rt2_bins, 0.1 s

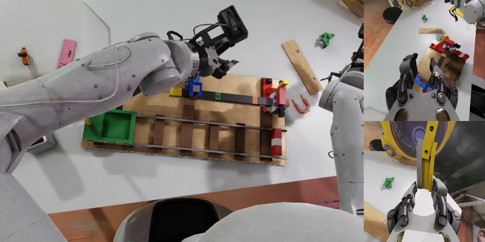R 529 -474 182, 70 -69 -19, -54 -68 50, 37. L 469 -18 228, 35 -78 -51, -91 -41 1, 29. Camera 155 195 868, 23 -14 -96, -3 -99 14

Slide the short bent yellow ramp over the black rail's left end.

0 127 135 134 106 123 141 255 127 123 131 136 126 135 194
